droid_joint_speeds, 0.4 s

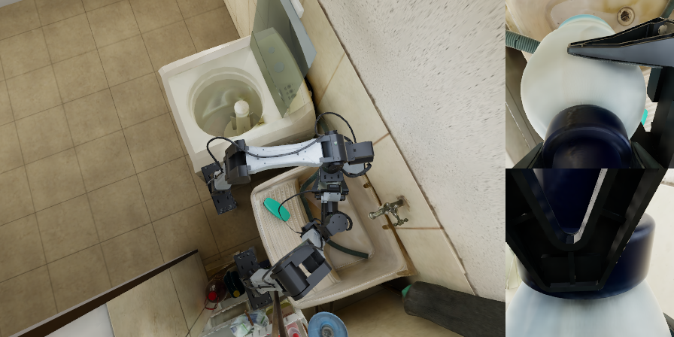R joints 17 114 43 70 -48 -15, 397 60 332, 43 90 0, 87 -42 26, 75. L joints -17 107 112 -80 4 6, 380 67 394, 21 -13 -97, -38 -92 4, 45. Camera 80 9 1233, 8 19 -98, 93 -37 0

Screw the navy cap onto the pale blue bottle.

[0.00, 0.00, 0.00, 0.00, 0.00, 0.00, 0.59, 0.00, -0.02, -0.02, 0.02, -0.01, 0.00, 0.65]
